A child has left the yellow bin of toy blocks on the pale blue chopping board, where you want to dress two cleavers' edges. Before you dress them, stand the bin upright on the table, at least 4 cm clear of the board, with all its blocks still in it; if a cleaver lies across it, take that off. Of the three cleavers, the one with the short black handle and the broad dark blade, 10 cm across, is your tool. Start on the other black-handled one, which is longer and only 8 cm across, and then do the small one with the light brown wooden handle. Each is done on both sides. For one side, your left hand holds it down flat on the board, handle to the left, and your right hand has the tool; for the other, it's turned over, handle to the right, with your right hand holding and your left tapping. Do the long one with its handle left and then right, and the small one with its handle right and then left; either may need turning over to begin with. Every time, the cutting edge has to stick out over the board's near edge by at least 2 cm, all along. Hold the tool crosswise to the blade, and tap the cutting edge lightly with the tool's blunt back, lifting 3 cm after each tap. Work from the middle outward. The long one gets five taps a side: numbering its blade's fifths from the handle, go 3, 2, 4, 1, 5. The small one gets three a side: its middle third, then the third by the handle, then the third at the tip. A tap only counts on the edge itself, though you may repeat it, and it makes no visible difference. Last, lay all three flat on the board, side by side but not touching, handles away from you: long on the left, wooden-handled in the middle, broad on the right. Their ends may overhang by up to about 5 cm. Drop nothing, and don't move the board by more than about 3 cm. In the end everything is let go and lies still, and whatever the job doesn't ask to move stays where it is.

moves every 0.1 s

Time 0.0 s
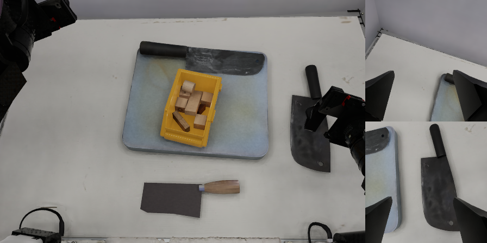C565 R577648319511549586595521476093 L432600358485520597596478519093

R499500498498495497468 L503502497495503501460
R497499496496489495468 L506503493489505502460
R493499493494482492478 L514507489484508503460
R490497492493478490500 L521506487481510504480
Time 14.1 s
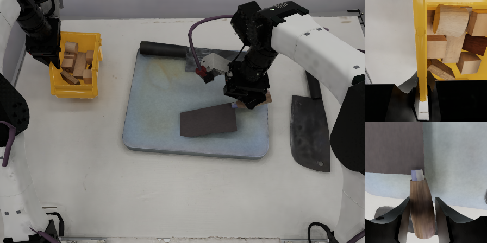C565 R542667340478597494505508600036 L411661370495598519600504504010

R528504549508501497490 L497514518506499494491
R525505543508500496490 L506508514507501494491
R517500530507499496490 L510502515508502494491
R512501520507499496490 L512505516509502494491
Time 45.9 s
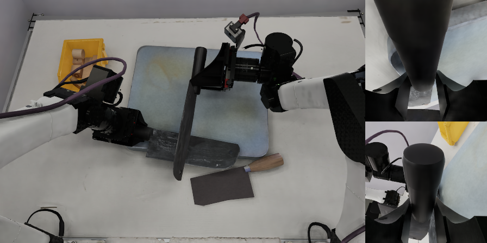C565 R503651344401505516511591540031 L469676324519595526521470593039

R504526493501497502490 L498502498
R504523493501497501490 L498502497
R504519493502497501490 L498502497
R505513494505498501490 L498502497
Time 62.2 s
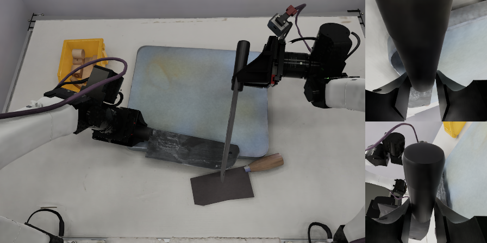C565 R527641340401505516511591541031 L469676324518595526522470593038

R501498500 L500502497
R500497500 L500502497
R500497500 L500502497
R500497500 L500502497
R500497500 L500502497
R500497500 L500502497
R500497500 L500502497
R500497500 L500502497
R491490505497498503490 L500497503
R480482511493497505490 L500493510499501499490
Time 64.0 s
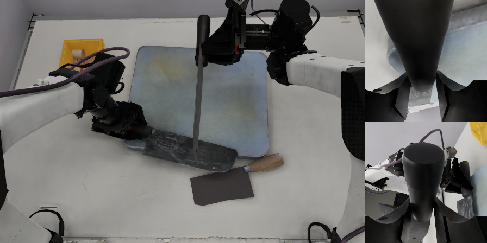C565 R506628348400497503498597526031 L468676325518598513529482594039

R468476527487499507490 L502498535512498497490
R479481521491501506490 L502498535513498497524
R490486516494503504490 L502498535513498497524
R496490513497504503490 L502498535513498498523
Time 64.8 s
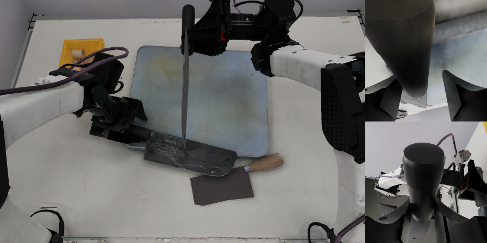C565 R498622353400492500492599515031 L467677327517598513528482594061

R498496510501504502490 L505482528512499497500
R499498506 L504471527512499497500
R499500503 L503457525512499497500
L502442525513499496500
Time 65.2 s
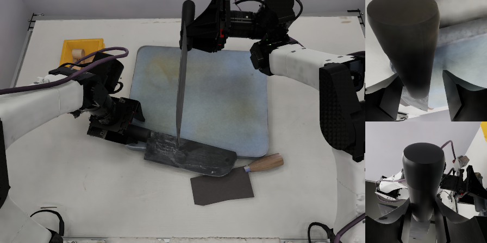C565 R498622355400491503491598515031 L465677325512599511528486595061

L508439526514500493500
L515437532520504486496
L519443533525507481500
L521446534528511477500
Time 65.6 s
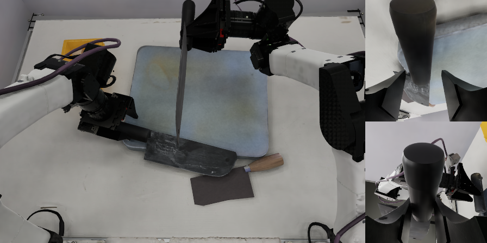C565 R498622355400491503491598516031 L462670325511598514530484594058

L524447535531513473500
L529443541534516471500
L530446542531513474500
L531442545533514474500
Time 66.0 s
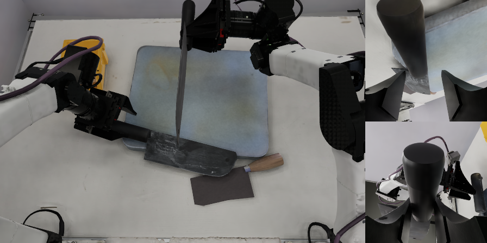C565 R498622355400491503491598516031 L462667326524595521533472590058

L529446540529512478500
L528442541531513476500
L526444539529511479500
L526439541532513476500
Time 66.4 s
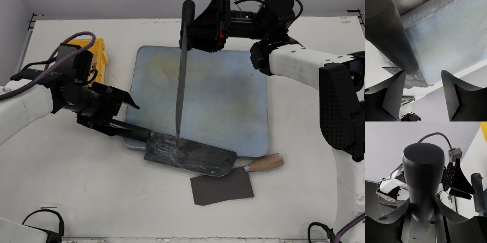C565 R498622355400491503491598516031 L464665330535590526536461585058

L525441538530511479500
L526436541532513477500
L525439537530511480500
L526434540533514477500
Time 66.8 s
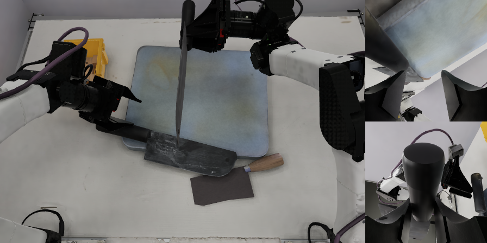C565 R498622355400491503491598516031 L466662333544585531537452580058

L523438536530512480500
L524434539533514477500
L522439535530512480500
L524435538533514478500
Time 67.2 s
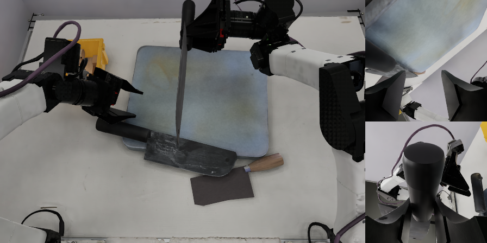C565 R498622355400491503491598516031 L468657337554576536535441572058

L526433541535516476500
L524436537532515478500
L524431539534516477500
L521432533532514481500
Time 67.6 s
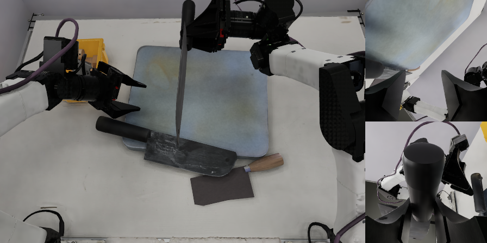C565 R498622355400491503491598516031 L471656341564567538532432566058

L519432531531512483500
L516434527529511486500
L518429532533513483500
L517431531531512483500
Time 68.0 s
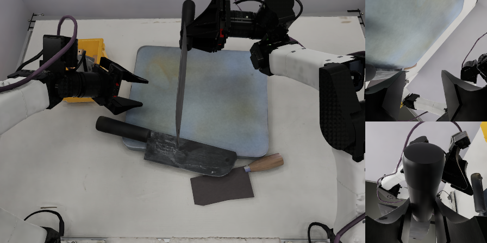C565 R498622355400491503491598516031 L472654343569562539531427561058

L516433529530511484500
L518429531533514482500
L517429528532513483500
L515431527531512485500
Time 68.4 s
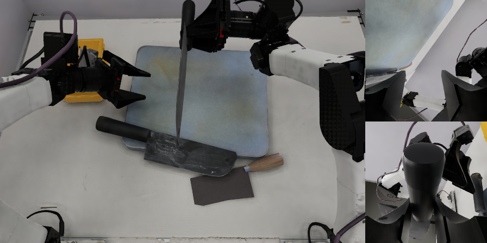C565 R498622355400491503491598516031 L474652346574555540528422556058

L516428527533514482500
L515429525532513484500
L514431524531512485500
L515427524533514483500
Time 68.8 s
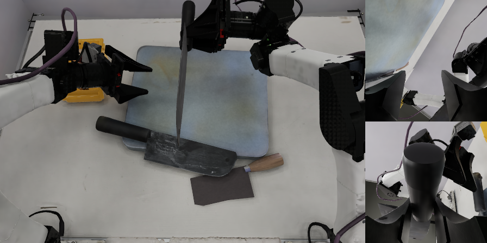C565 R498622355400491503491598516031 L476650349578549540526417550058

L514428522531513483500
L513430520530512485500
L515428521532514482500
L513429518531513484500
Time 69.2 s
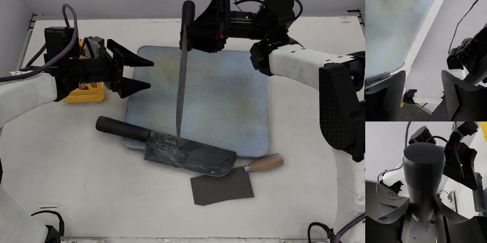C565 R498622355400491503491598516031 L477648353582541540522413543058

L516425522534516481500
L514428516532515483500
L512428513530514485500
L513427512533516483500
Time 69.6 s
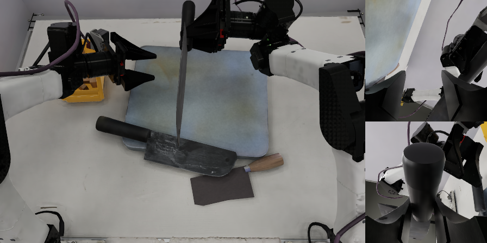C565 R498622355400491503491598516031 L479646356586532540517409537058

L512429509531515485500
L515427513535517482500
L516427510537519481500
L514427507536518483500
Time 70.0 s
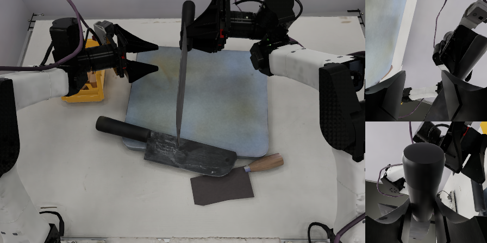C565 R498622355400491503491598516031 L482643362590519539508404528058

L513428503537518484500
L511429496534517487500
L512429496536518486500
L513433493535518487500
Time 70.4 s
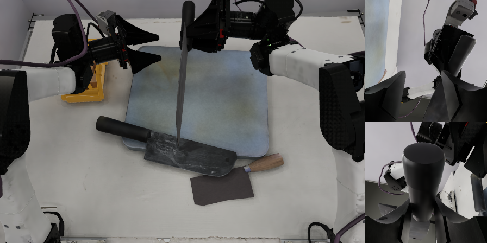C565 R498622355400491503491598516031 L483639366593506536499402518058

L513437490534518488500
L514440486533518489500
L514441484533517490500
L514442483534517491500
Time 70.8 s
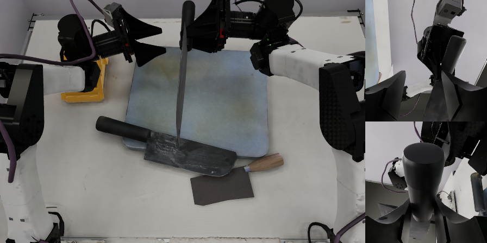C565 R498622355400491503491598516031 L486636369595494531491401511058

L512445481533516492500
L509449479530514494500
L506452478528512496500
L504454477526511498500
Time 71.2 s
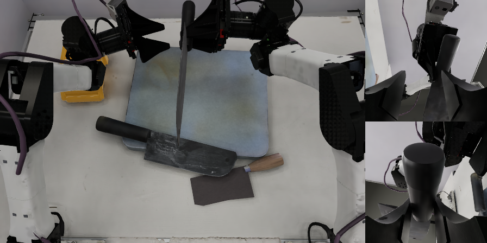C565 R498622355400491503491598516031 L488634369595488527486401505058

L504456478525511499500
L504458479524510499500
L504459479524510500500
L504462480523509500500
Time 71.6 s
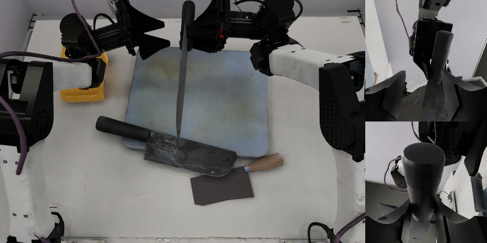C565 R498622355400491503491598516031 L488630368596486523485401501058

L502470481520507500500
L500476484517505499500
L499479488514503499500
L499482492511501499500
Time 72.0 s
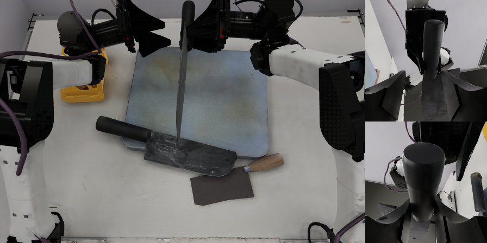C565 R498622355400491503491598516031 L489626365597483515485402491058

L499487496508500499500
L499493499504499499500
hold
L499505503
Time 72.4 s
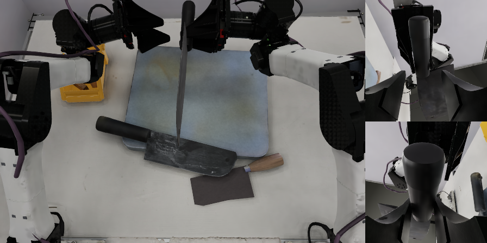C565 R498622355400491503491598516031 L489622363597482513484403483058

L500505503497499500500
L500505503497499500500
L500505503
L500505503497499500500
L500505503497499500500
L500505503497499500500
L500505503
L500504502
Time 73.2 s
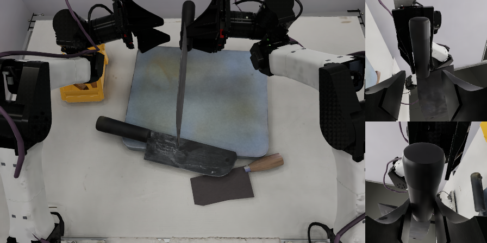C565 R498622355400491503491598516031 L489622363597482514484403484058

L500504502
L500504501
L500504500
L500503500
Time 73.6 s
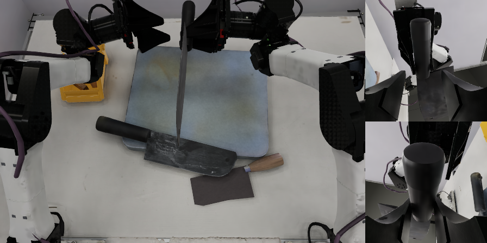C565 R498622355400491503491598516031 L489622364597482515484402485058

L500503500
L511501502500502499500
L521500503500503499500
L525499504500503498500
L526496504500503498500
L521494505
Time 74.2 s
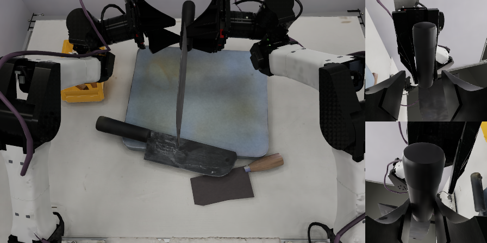C565 R498622355400491503491598516031 L496622364597481512482402487058

L516493506501501499500
L513494507
L511496506
L511498505
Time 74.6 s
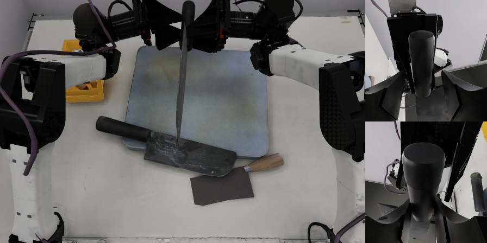C565 R498622355400491503491598516031 L500621365597480511482402488058

L510498504
L511498504
L509497504503500499500
L508498504503500499500
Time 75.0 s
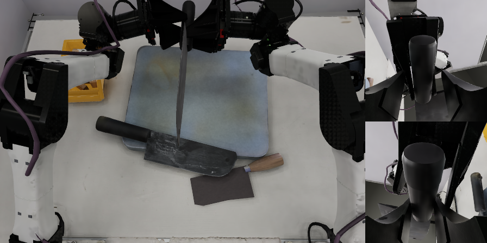C565 R498622355400491503491598516031 L502621365597480511481402489058

L506498503503500500500
L504498503503500500500
L504497502503501500500
L503496502504501500460
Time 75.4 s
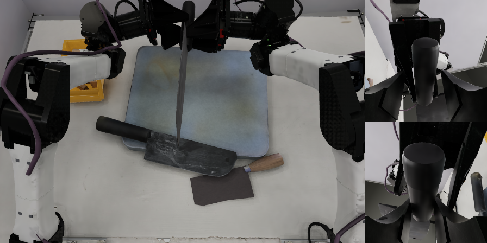C565 R498622355400491503491598516031 L502621366597480512482402490058

L503496501504501500460
L503496501504501499460
L502495500504500499460
L502495500503500499460
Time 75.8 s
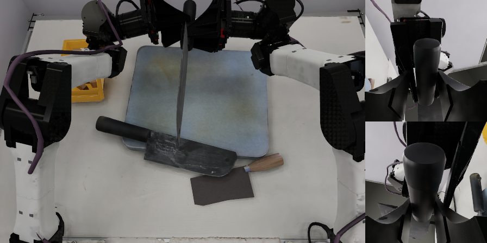C565 R498622355400491503491598517031 L503621366598481511482402489044

L501495499503500499460
L500495499
L500495499
L500495499
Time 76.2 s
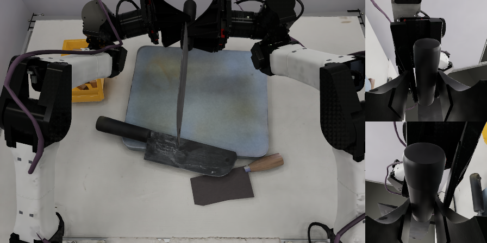C565 R498622355400491503491598517031 L503621366598481510482402488044

L500496499
L500496499
L500496499
L500496499
L500496499
L500496499
L500496500
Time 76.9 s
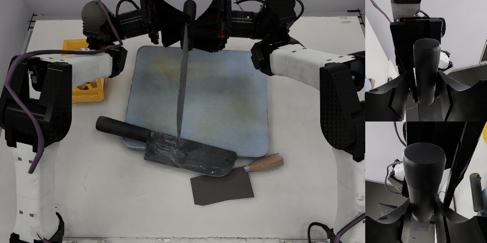C565 R498622355400491503491598517031 L503621366597480510482402488044

L500496500
L500496500
L500496500
L500496500501499500514
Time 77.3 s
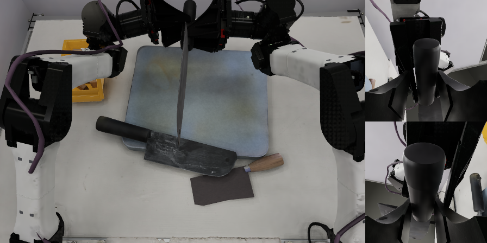C565 R498622355400491503491598517031 L503621366597480510481403487044

L500496500501499500511
L500497500501499500511
hold
L500501500497500501500
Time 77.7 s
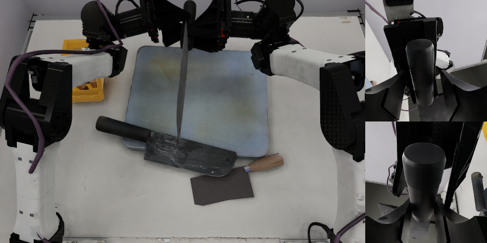C565 R498622355400491503491599514031 L503620366597479510481403484055

L500501500497500501500
L500501502497500502500
L501500504497500504500
L501500505498500505500
L501498506498500507500
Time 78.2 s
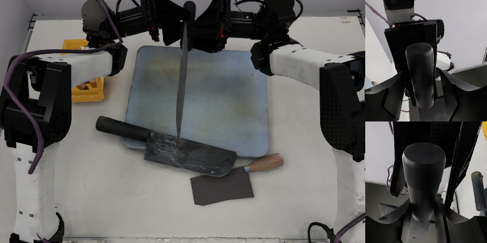C565 R498622355400491503492599513031 L504620367597480511482403483055

L501499505499500507500
L501501505498501507500
R502499501 L500506503497501506500
R502499501 L499509501495502505500
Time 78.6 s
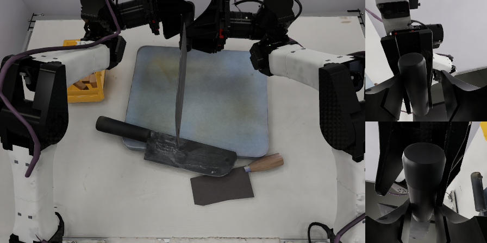C565 R497622355400491503492599514031 L504618369598484513486403481055

R502499501 L498509499495502504500
R502499501 L498508498496502503500
R502498501 L498506497497502502500
L498505497497502502500
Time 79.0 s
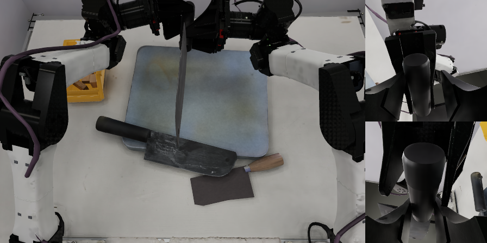C565 R497622355400491503492599515031 L505618369598485513488402482055

L498505497497503502500
L498505497497502502500
L498505497498502501500
L498504498
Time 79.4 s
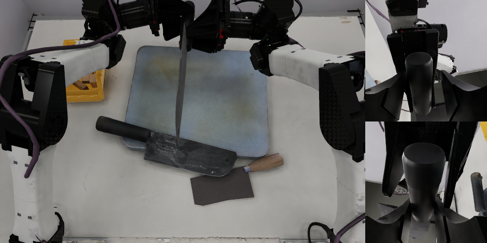C565 R498622355400491503491598515031 L505619369598487512489402484055

L498503499
L498502500
L498502500
L499502500
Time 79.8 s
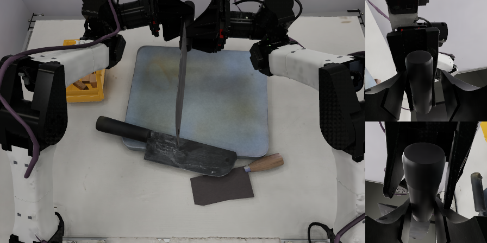C565 R498622355400491503491598516031 L505619368599487511489402484055

L499502500
hold
hold
hold
hold
